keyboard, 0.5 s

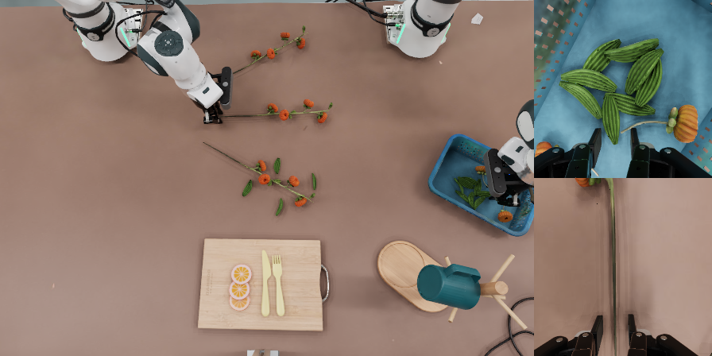R -181 1046 587, 19 98 0, -2 0 -100, 31. L 634 1042 326, 0 100 0, 4 0 100, 35. Camera 1059, -2 94 34, 100 2 0

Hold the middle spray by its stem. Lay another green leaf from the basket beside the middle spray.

R> a1 x3 L> w1
